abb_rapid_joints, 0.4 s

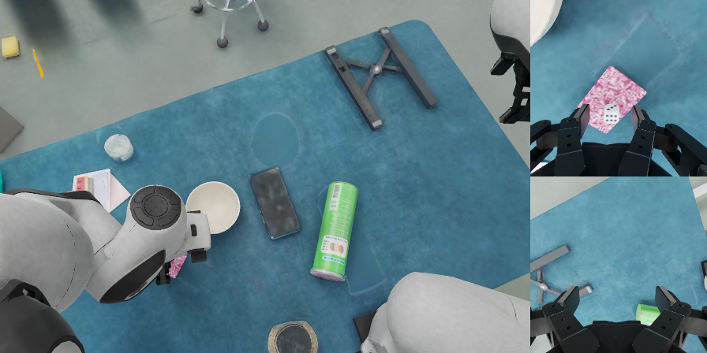R joints -35 -30 2 -145 1 115 31, 321 -461 315, 0 0 -100, -94 34 0, 85. L joints -30 4 17 -167 47 165 -6, 291 182 29, 2 21 -98, -99 12 1, 48. Camera 83 17 891, 35 -11 -93, -29 -96 0
T_ROB_R: MoveAbsJ [-35.4,-30.0,1.9,-145.4,0.9,115.4,30.6], vmax, fine, tool0;
T_ROB_R: g_MoveTo 84.5;
T_ROB_L: MoveAbsJ [-29.8,3.7,17.4,-167.3,46.7,164.7,-6.2], vmax, fine, tool0;
T_ROB_L: g_MoveTo 47.9;

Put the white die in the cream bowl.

T_ROB_R: g_MoveTo 84.8;
T_ROB_L: MoveAbsJ [-29.8,3.7,17.4,-167.3,46.8,164.8,-6.3], vmax, fine, tool0;
T_ROB_L: g_MoveTo 7.9;
